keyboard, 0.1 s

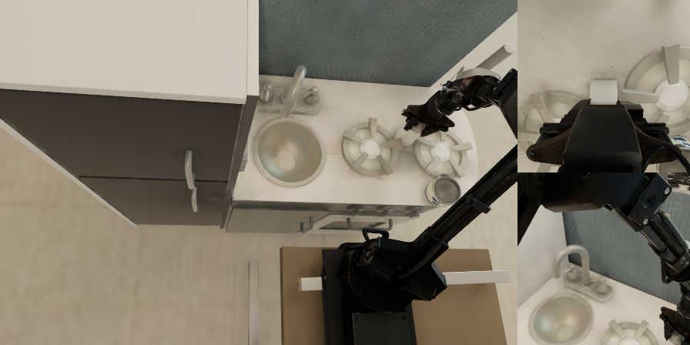R 432 642 320, 0 100 1, 94 0 -34, 29. Camera 700, 13 95 30, 99 -13 0

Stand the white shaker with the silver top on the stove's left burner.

> x19
